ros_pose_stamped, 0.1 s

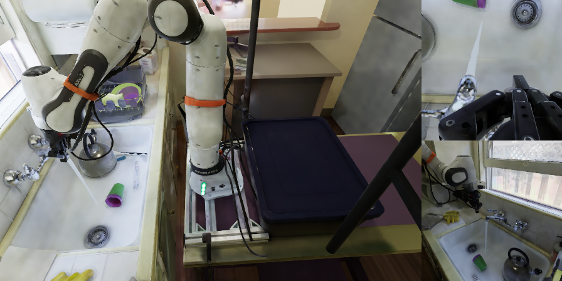R 508 9 232, 18 2 -98, -6 100 1, 1. Camera 4 626 862, -4 -74 -67, -100 5 0
pose: {position: {x: 0.5085, y: 0.0087, z: 0.2316}, orientation: {x: -0.030, y: 0.995, z: 0.007, w: 0.091}}
gripper: {position: 0.0010}

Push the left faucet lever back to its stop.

pose: {position: {x: 0.5462, y: 0.0231, z: 0.2107}, orientation: {x: -0.022, y: 0.993, z: 0.007, w: 0.117}}
gripper: {position: 0.0009}
